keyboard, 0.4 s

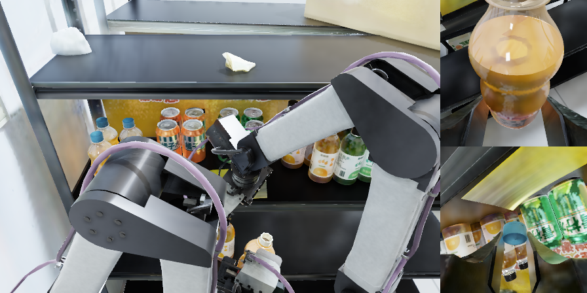R 83 498 587, 7 79 61, -80 -32 51, 27. L 59 576 353, 35 19 92, 91 18 -38, 61. Camera 862, 0 59 81, 100 0 0

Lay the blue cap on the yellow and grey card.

R> x27 L> x40
